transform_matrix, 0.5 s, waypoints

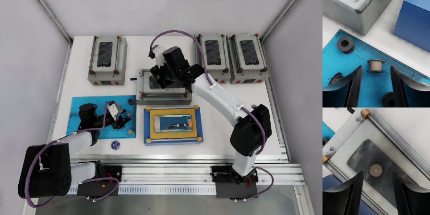R 415 24 146, 49 50 -71, 71 -70 0, 47. L 272 197 35, 50 -78 -38, -84 -54 1, 44. Camera 20 24 844, 34 0 -94, 0 -100 0
right matrix: 0.500 0.713 0.492 0.415 0.511 -0.701 0.497 0.024 0.699 0.002 -0.715 0.146; gripper: 0.047
left matrix: 0.210 -0.840 0.500 0.272 -0.312 -0.542 -0.780 0.197 0.926 0.007 -0.376 0.035; gripper: 0.044

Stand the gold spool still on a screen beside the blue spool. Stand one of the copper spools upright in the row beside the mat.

right matrix: 0.498 0.713 0.494 0.417 0.509 -0.701 0.499 0.026 0.702 0.003 -0.712 0.128
left matrix: 0.201 -0.840 0.504 0.275 -0.312 -0.543 -0.780 0.195 0.928 0.000 -0.372 0.025; gripper: 0.045
